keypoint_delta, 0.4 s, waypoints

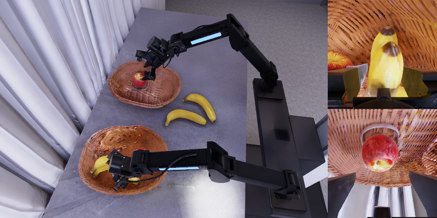R -95 849 794, -62 79 5, -10 -1 -100, 83. L -153 936 315, -32 92 24, -60 1 -80, 55. Camera 958, 0 83 56, 100 0 0

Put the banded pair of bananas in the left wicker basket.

R499503502500496510495499501 L499497500497501497502501504
